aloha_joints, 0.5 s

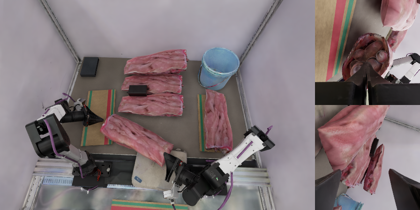R joints 128 40 26 -36 58 -56, 40 -93 168, 45 79 -41, 6 43 90, 84. L joints 30 93 50 -51 56 -4, 251 287 89, 37 -74 -56, 40 -42 82, 0. Camera -110 -48 968, 47 2 -88, 4 -100 0
[0.525, 1.631, 0.875, -0.889, 0.978, -0.063, 0.00, 2.226, 0.694, 0.455, -0.622, 1.020, -0.973, 0.92]

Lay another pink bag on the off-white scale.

[0.519, 1.613, 0.861, -0.863, 0.971, -0.078, 0.00, 2.246, 0.696, 0.416, -0.641, 0.855, -0.922, 0.92]
